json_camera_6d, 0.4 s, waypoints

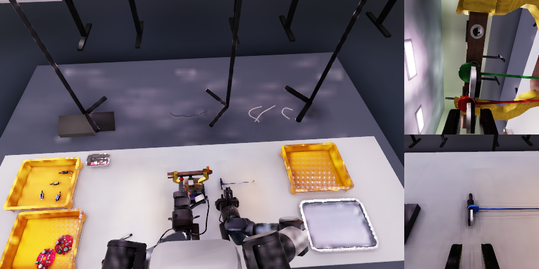R 125 339 1314, -11 -42 90, 99 -8 8, 17. L -93 229 1095, -7 -83 56, 8 55 83, 17. Camera 1317, -1 -57 -82
{"right": {"position": [0.125, 0.339, 1.314], "rotation": [-0.035, -0.903, -0.427, 0.994, -0.077, 0.082], "gripper": 0.017}, "left": {"position": [-0.093, 0.229, 1.095], "rotation": [0.994, -0.102, -0.031, 0.082, 0.555, 0.828], "gripper": 0.017}}

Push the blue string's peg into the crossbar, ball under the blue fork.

{"right": {"position": [0.116, 0.310, 1.371], "rotation": [-0.034, -0.903, -0.428, 0.994, -0.077, 0.083], "gripper": 0.017}, "left": {"position": [-0.093, 0.229, 1.095], "rotation": [0.994, -0.102, -0.030, 0.082, 0.555, 0.828], "gripper": 0.017}}
